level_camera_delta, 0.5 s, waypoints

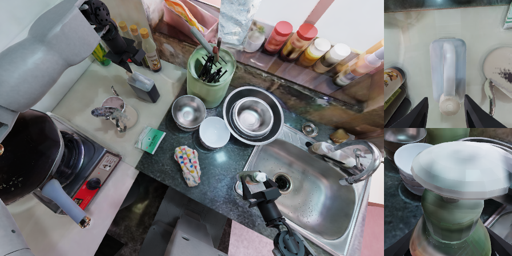R 217 595 -12, -25 40 88, 96 -3 28, 68. L -244 517 414, 15 99 -8, -48 1 -88, 39. Camera 741, -1 96 29, 100 1 0

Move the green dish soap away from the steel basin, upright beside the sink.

R409517447499484503460 L500500500500500500501
